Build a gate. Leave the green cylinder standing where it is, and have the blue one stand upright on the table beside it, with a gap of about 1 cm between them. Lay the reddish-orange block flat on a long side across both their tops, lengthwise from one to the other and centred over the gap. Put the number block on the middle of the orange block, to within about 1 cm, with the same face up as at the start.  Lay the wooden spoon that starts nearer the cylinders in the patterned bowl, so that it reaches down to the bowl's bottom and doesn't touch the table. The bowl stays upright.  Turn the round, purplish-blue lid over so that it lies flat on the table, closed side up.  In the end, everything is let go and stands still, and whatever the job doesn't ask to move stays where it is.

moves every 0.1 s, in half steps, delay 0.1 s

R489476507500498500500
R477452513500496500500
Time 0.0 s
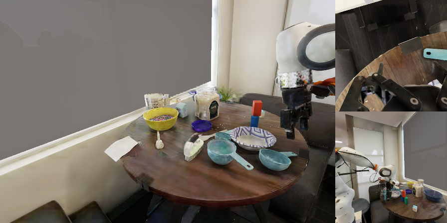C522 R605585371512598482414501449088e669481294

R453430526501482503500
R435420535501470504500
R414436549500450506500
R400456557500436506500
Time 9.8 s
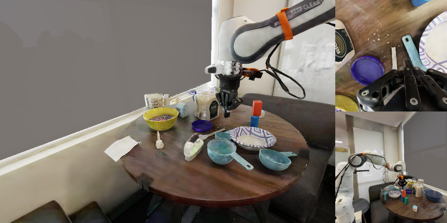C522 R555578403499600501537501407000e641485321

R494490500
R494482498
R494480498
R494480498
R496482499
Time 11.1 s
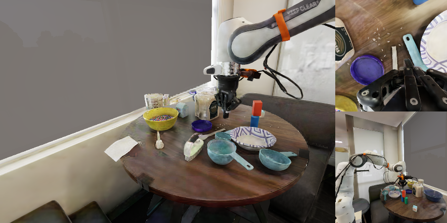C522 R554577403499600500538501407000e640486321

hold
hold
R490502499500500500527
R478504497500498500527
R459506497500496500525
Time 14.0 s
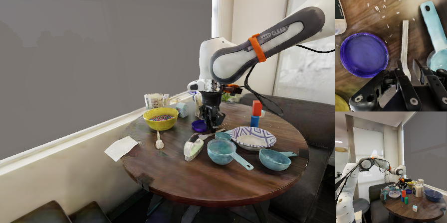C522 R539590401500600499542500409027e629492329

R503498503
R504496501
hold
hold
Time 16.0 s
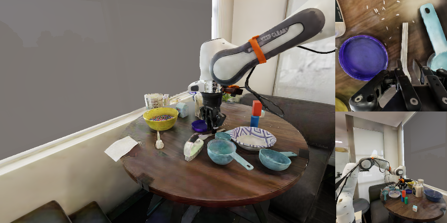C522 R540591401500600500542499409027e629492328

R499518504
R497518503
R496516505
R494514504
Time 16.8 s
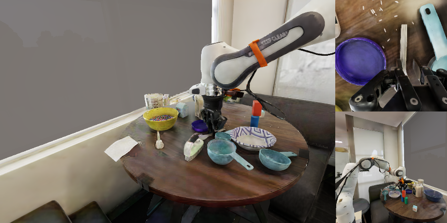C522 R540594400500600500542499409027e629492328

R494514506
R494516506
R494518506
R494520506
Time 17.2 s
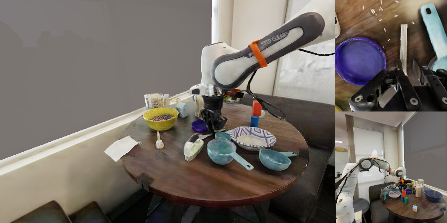C522 R540594400500600500542500409027e629492328

R494520506
R494522506
R494520506
R491518508
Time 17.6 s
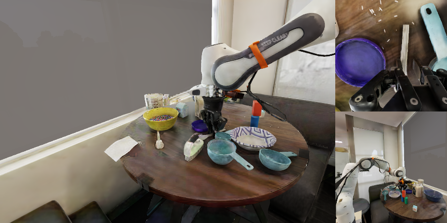C522 R541595400500600500542500409027e629492328

R500500500
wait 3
R500500500500500500473
R500500500500500500473
R500500500500500500475
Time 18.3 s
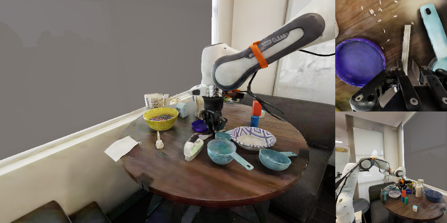C522 R541595400500600500542500409025e629492328

R500502500500500500485
R499502502500500500486
R499502502500500500486
R499502502500500500486
R500502500
R500502500
R500502500
R499502502
R500502500
R499500502
R500502500
hold
R500492500
R500484500
R500466500
R501448498
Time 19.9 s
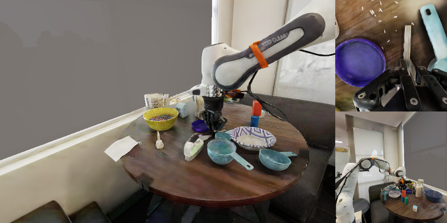C522 R541595400500600500542500409014e630491328

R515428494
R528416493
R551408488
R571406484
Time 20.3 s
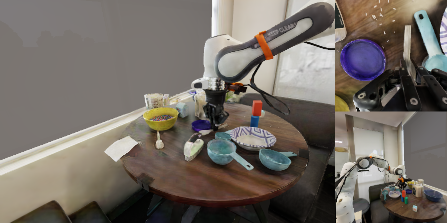C522 R543587400499600501541501409012e633489326

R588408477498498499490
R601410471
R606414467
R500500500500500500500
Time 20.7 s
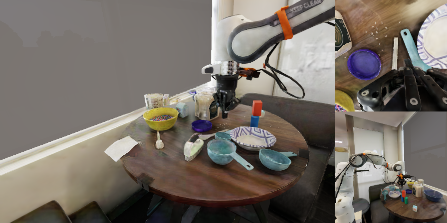C522 R554574400500600502540502409000e641485320

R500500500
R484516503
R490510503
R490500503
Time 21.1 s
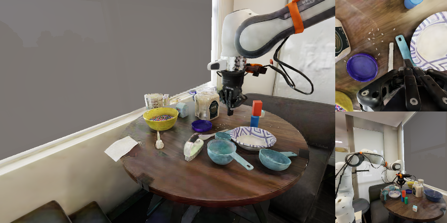C522 R557573399500600502540502409000e644484317

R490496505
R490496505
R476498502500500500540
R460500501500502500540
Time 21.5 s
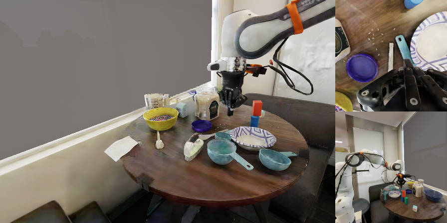C522 R557573399500600502540501409000e644484318

R437502500498504499540
R420504500498506499540
R406506502498506499532
R402506503496506499522
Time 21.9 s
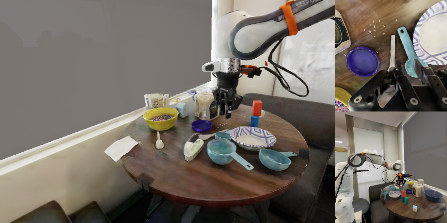C522 R550573398499600502539502408035e641485319

R427504505496504499513
R433504505495504496500
R442504503495506496500
R442502502495506496500
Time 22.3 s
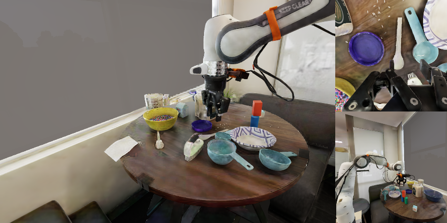C522 R540575398498600502538502408053e635488323

R458500500495504496500
R463504498498504495500
R468506500498504495500
R471506499498502495500
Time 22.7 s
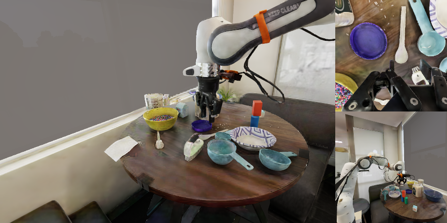C522 R534576398498600501537502407053e631490326

R473506497495502496500
R477504499495502496500
R482508498497502497500
R484510497
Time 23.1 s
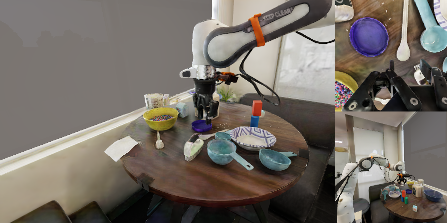C522 R531577398498600501537502407053e628492327

R486514497
R486510497
R487506500
R487502500
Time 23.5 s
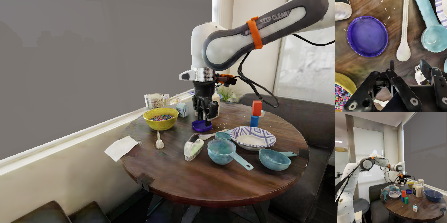C522 R531579397499600500537501407053e628492328

R487500502
R487498502
R489498501
R494500500
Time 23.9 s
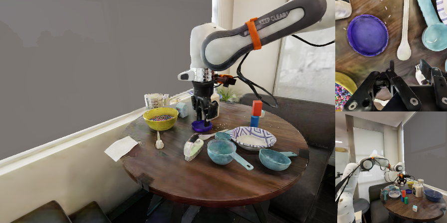C522 R529579397499600500536501407053e627493328

hold
hold
R504498499
R504498499
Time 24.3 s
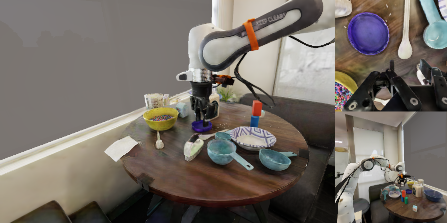C522 R529580397499600500536500407053e626493329

hold
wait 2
R505512498
R510524497498502499500
R512544496
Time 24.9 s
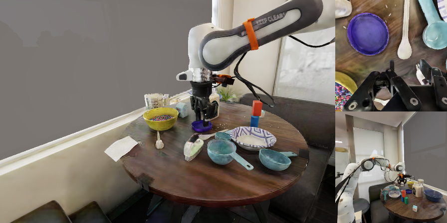C522 R529580397500600500536500407053e626494329

R515558494
R512550496
R509546499
R506540500
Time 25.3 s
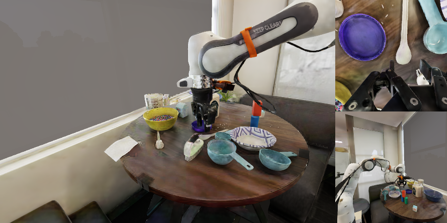C522 R530586396502600498535498406053e625494329

R506536502
R506532502
R506530502
R505526504
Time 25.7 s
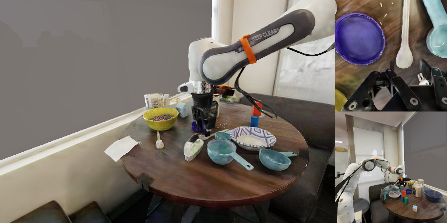C522 R530590396502600498535497406053e624495330

R505526504
R505522504
R503522503
R503520503
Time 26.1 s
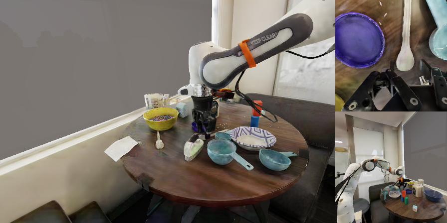C522 R530593396502600498535497406053e624495330

R503516503
R505514504
R505510504
R506508502
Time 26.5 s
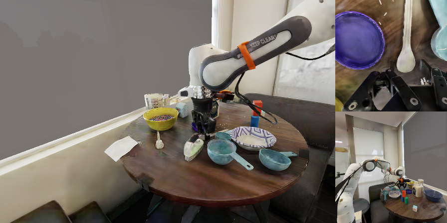C522 R530595396502600498535497406053e624496331

R505508504
R505508504
R506506502
R507502498
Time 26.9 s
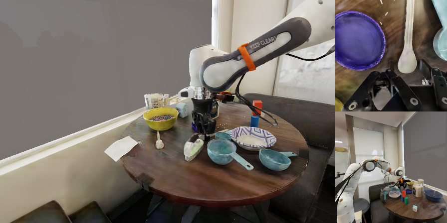C522 R530596397501600499535498406053e624496331

R505496498
R506496496
R506496496
R505496498
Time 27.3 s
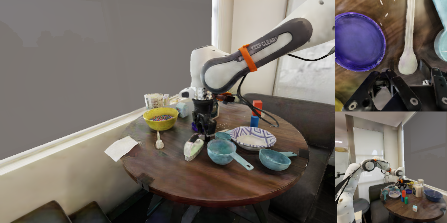C522 R530596397500600499535499406053e624495330

R503496499
hold
hold
hold
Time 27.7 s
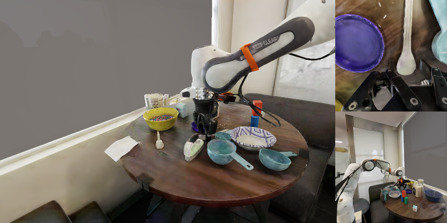C522 R531596396500600499535499406053e625495330

hold
hold
R498500499500500500460
R498500499500500500460
R498500499500500500460
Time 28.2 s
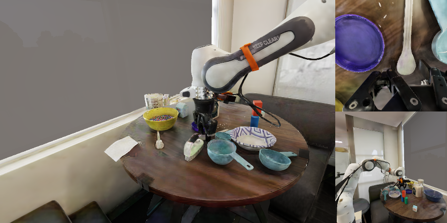C522 R531595396500600499535499406045e625495330

R498500499500500500460
R498502499501500498465
R498502499501500498465
R498502499501500498465
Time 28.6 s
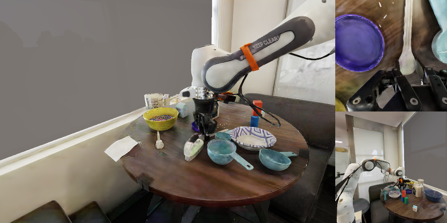C522 R531595396500600499535499406035e625495330

hold
hold
hold
hold
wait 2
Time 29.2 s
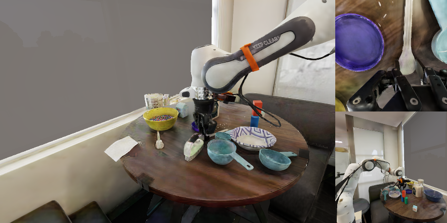C522 R531595396500600500535500406035e625495330

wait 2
R501498503
R501494503
R499488502
R499482502
R499478504
R499476504
R499480502
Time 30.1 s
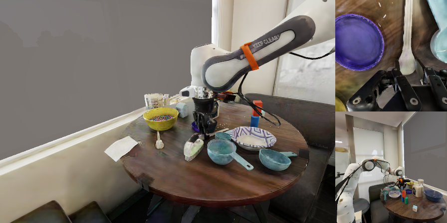C522 R531594396501600500535499406035e625495330

R499484502
R500486500
R502488501
R502488501
R502488501
R502490501
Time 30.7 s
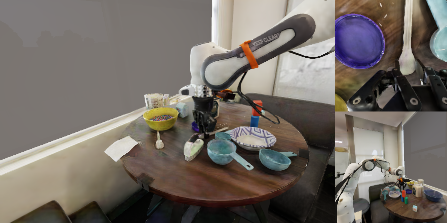C522 R531593396501600500535499406035e625495330

R502492501
R503494499
hold
hold
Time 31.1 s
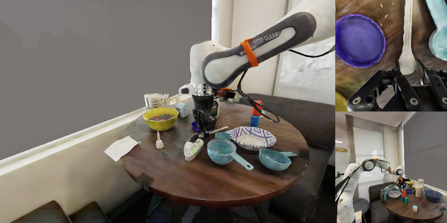C522 R531592397501600500535499406035e625494330

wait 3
R502488501
R502476501
R506456500
R511442499500502500490
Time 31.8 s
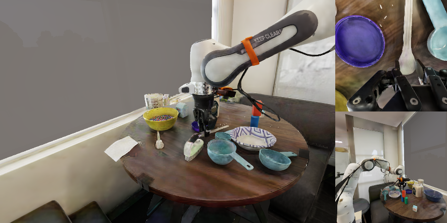C522 R531590396501600500535499406035e626494329

R529440491499508496490
R544444483501512492490
R567458472501522485490
R584470463502528482490
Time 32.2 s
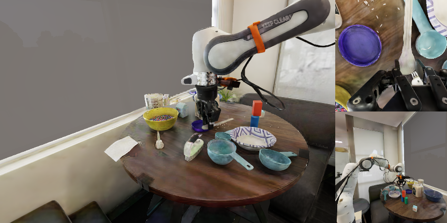C522 R536582395504600499531498405035e629491327

R602486454504536476490
R611496447505540472490
R614504446506544470490
R612510445506546470490
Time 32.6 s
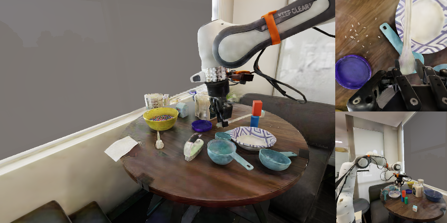C522 R550578389517599498513496401035e634488322

R601522452507542473490
R591532457506538475490
R570544467506528483490
R553554474505520487490
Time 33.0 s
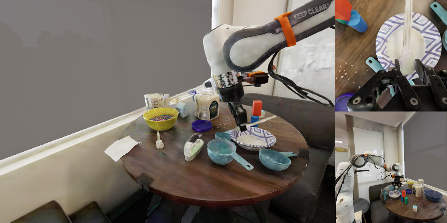C522 R564581383531595494491497400035e638486319

R534554482504512493490
R517552489505506498490
R503544497
R497536501
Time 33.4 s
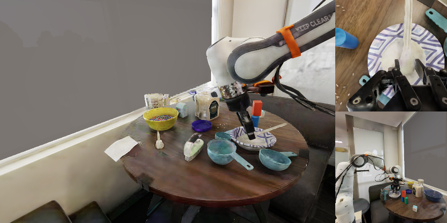C522 R570588380536593492484498401035e638486319

R493524502
R492518504
R490512505
R490512505
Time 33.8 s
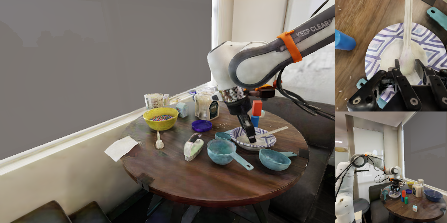C522 R571590379536593492484498401035e638486319

R490510505
R490510505
R492510504
R495506502
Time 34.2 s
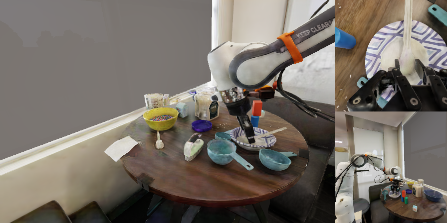C522 R570591380535593494484499401035e638486319

R499504502
hold
hold
hold
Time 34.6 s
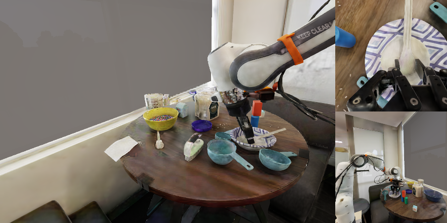C522 R570592380534594494484500401035e638486319

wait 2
R498504499
R498508499
R500508500
R500510500
R500508500
R497506501
R497504501500500500514
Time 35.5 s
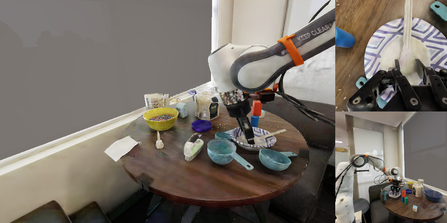C522 R570592380534594494484500401035e638486319

R497504501500500500514
R497504501500500500514
R499504502500500500508
hold
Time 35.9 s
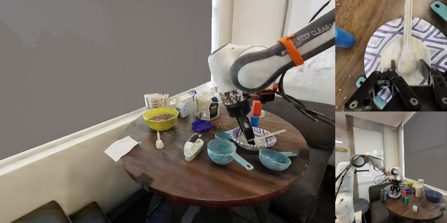C522 R570593380534594494484500401049e638486319

hold
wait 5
R495480502
R489462502
R489438509502508505500
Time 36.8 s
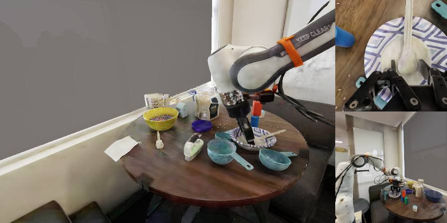C522 R570593380534594495484500401049e638486319

R490416511505514510500
R506406519512528521517
R523404525517538531517
R540410531521550543515
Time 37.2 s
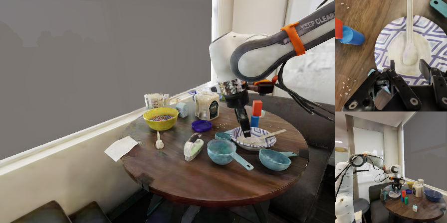C522 R568584385528596498476505403056e641484317

R553418531525556551505
R562428528526560553500
R566432524527562556500
R563436519528560554500
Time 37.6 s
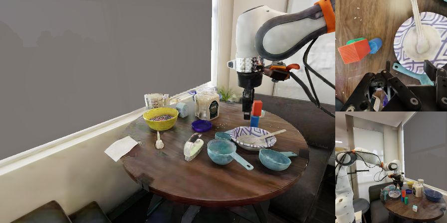C522 R573571394505600508448510415066e655481308

R559438518528558554500
R551446511524550546500
R546454507520544541500
R533472496512528527500
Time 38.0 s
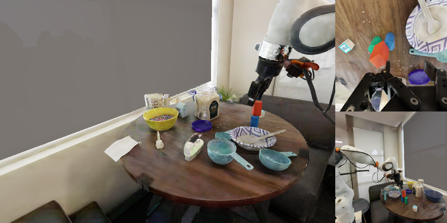C522 R580562401485596525424505435066e668481296

R520486490505516516500
R511496487501506509500
R506498489500504506500
R505498491
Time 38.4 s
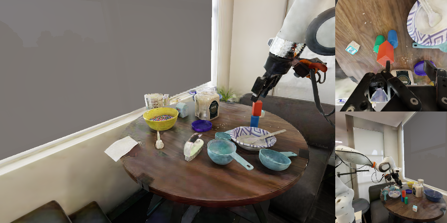C522 R583560401480593530418501442066e673482291

R504496493
R504496493
R504496495
R501498496
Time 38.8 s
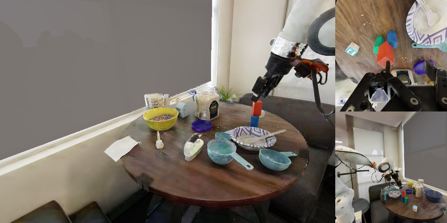C522 R584559401479593530418500443066e673482290

hold
hold
hold
hold
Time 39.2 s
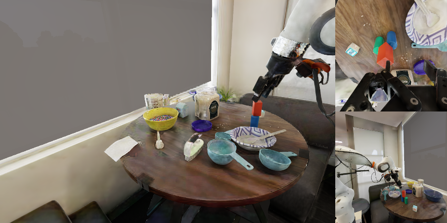C522 R584559400479593530417499444066e674482289

hold
hold
R501502503506510500500
R501504503513524500500
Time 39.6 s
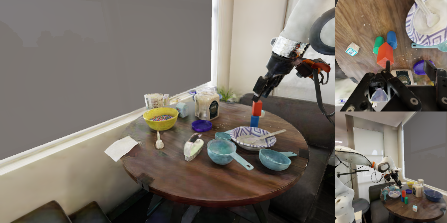C522 R584559400479593531418500443066e673482289

R504510501520546503500
R509512499528562503500
R514514496535574503500
R518512498539580505500
